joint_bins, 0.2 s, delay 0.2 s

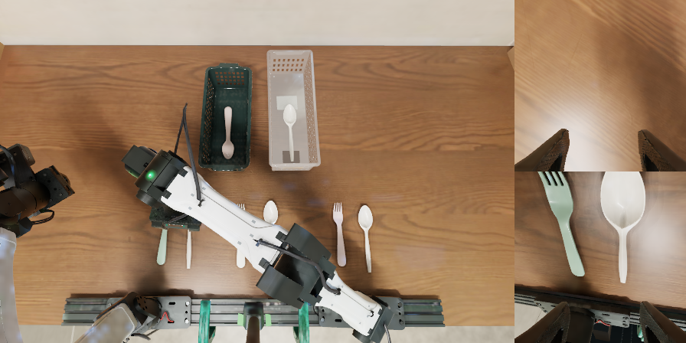R joints 58 139 129 -82 -25 58, 197 174 98, -35 21 -91, -8 -98 -19, 50. L joints 33 79 60 -42 1 2, 280 438 155, 41 26 -88, 53 -85 0, 50. Camera 147 -6 750, 27 0 -96, 0 -100 0

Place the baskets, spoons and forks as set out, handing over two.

128 126 126 129 128 128 137 128 128 128 128 128 128 139
